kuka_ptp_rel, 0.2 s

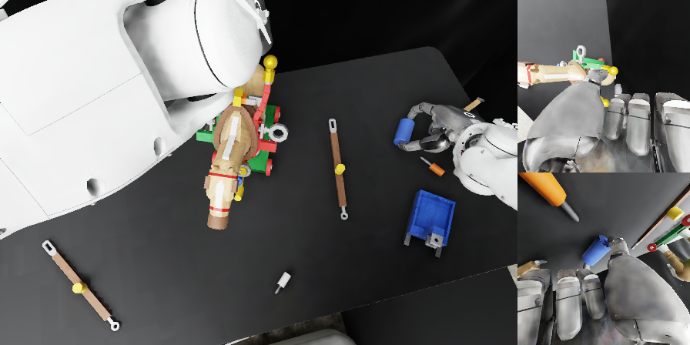R joints 69 -56 -6 66 -70 -12 -15, 530 -380 24, 21 31 -93, -80 60 2, 66, tips -49 -63 197, -46 -142 197, -18 -80 94, 2 -81 88, 23 -81 82. L joints 129 -16 -34 80 -114 20 6, 590 23 340, 53 36 -76, 58 -82 1, 31, tips -41 80 195, -40 119 195, -17 77 97, 3 78 91, 24 78 85. Camera 265 36 727, 33 -7 -94, -21 -98 0

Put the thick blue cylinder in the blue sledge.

R: PTP_REL {A1 -0.31, A2 0.60, A3 -0.08, A4 -0.84, A5 0.03, A6 -0.20, A7 0.41}
R: GRIP(25.1)
R: SET_thumb({thumb_x 1.8, thumb_y -4.2, thumb_z -0.1})
R: SET_index({index_x 1.1, index_y 3.0, index_z 0.1})
L: GRIP(32.7)
